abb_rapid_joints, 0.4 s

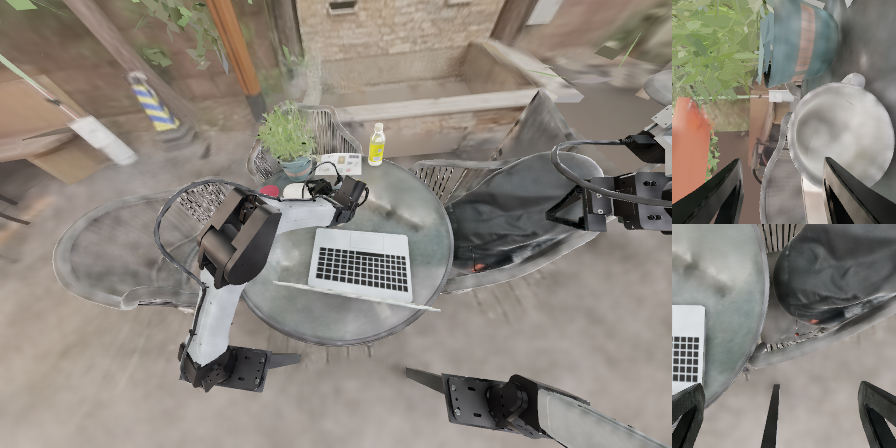R joints -12 77 99 -85 -5 -11, 271 -354 317, 46 0 -89, 0 -100 0, 98. L joints -34 134 92 -4 -75 38, 512 168 110, 68 71 -18, -5 -21 -98, 51. Camera 59 3 575, 55 12 -82, 10 -99 -7
T_ROB_R: MoveAbsJ [-12.0,77.0,98.8,-84.9,-5.3,-10.7], vmax, fine, tool0;
T_ROB_R: g_MoveTo 98.2;
T_ROB_L: MoveAbsJ [-33.5,134.3,91.7,-3.5,-75.4,38.5], vmax, fine, tool0;
T_ROB_L: g_MoveTo 51.4;

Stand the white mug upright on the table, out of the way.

T_ROB_L: MoveAbsJ [-28.6,136.9,90.7,9.4,-70.9,49.2], vmax, fine, tool0;
T_ROB_L: g_MoveTo 52.2;
